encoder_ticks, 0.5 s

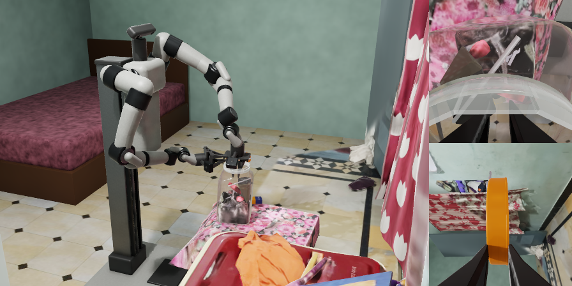R joints 13 25 -69 -102 90 -37 -17, 309 143 187, 85 53 -1, -2 0 -100, 19. L joints -63 4 -84 -75 25 62 -40, 419 -27 193, -4 2 -100, -99 -10 4, 19. Camera 929 -1646 950, -33 88 -34, 94 35 0
2192,2335,1261,891,3078,1624,1850,19,1327,2099,1092,1197,2336,2754,1595,19

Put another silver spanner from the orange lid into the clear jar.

2192,2335,1261,891,3078,1624,1850,6,1274,2143,1103,1108,2378,2791,1599,18
